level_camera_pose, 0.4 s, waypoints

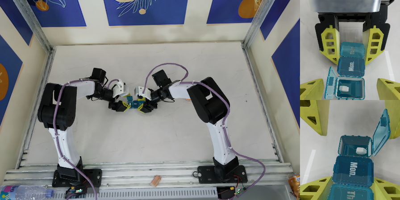R -69 940 519, -79 60 -9, -9 4 100, 40. L -118 905 520, 83 57 1, 6 -8 -100, 58. Camera 956, -1 86 50, 100 2 0
R483735380421560491491504600040 L470726380583557501506492400058

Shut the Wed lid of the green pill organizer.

R484735382422562495495502600030 L472722375582557504506498400058
